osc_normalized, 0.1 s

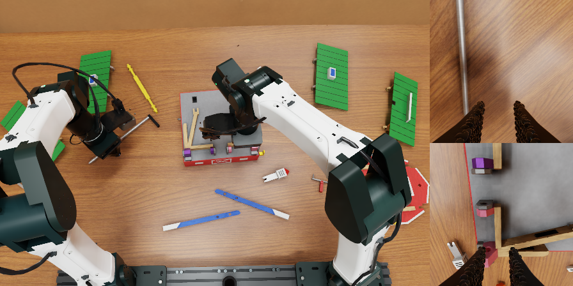R 336 -39 102, 2 2 -100, 100 7 2, 21. L 325 302 63, -8 -15 -99, -69 -71 16, 29. Camera 67 33 789, 35 0 -94, -2 -100 0

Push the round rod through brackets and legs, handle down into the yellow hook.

[0.000, 0.000, 0.000, 0.000, 0.000, 0.000, 0.56, 0.014, 0.031, -0.004, 0.026, -0.016, -0.010, 0.40]
